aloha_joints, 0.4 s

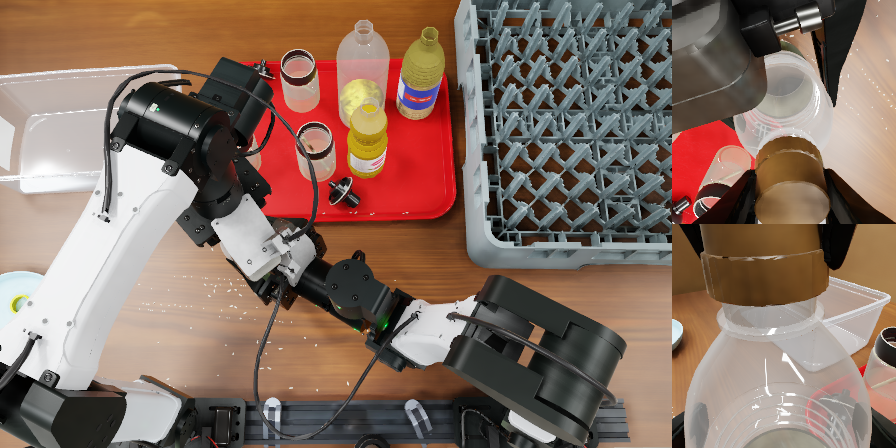R joints 58 103 30 67 1 -1, 236 134 146, 53 84 -12, 85 -53 0, 70. L joints -23 90 92 -92 -1 115, 241 144 226, 0 1 -100, -65 76 0, 33. Camera 18 5 889, 31 1 -95, -1 -100 -2
[-0.405, 1.576, 1.608, -1.603, -0.023, 2.003, 0.35, 1.010, 1.801, 0.522, 1.174, 0.020, -0.016, 0.75]

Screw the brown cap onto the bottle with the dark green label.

[-0.406, 1.576, 1.605, -1.600, -0.013, 1.995, 0.63, 1.006, 1.791, 0.525, 1.147, 0.005, -0.025, 0.31]
